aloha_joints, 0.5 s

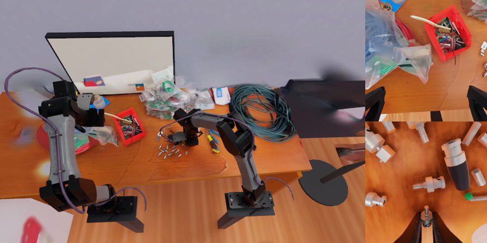R joints 40 124 86 -53 0 -54, 300 -57 13, -1 -1 -100, 100 8 -1, 11. L joints 14 75 89 -79 6 12, 272 359 297, 44 0 -90, 0 -100 0, 90. Camera -199 16 977, 56 -3 -83, -4 -100 1
[0.241, 1.301, 1.562, -1.385, 0.106, 0.212, 1.00, 0.703, 2.163, 1.499, -0.923, 0.008, -0.949, 0.12]

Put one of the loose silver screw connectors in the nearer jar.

[0.241, 1.301, 1.562, -1.385, 0.106, 0.212, 1.00, 0.701, 2.168, 1.515, -0.935, -0.001, -0.942, 0.00]
